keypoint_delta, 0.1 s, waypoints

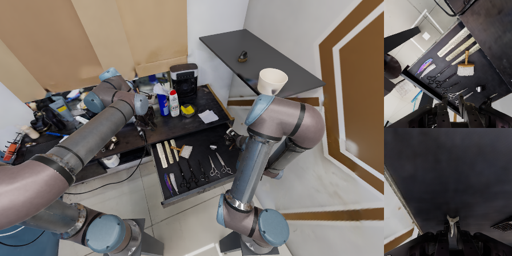R 259 945 650, -19 77 61, -96 0 -29, 13. L -196 650 527, 47 86 -19, 37 0 93, 22. Camera 921, 0 78 63, 100 0 0

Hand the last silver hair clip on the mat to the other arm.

R501472496505500502496500499 L500500500499500496502500504
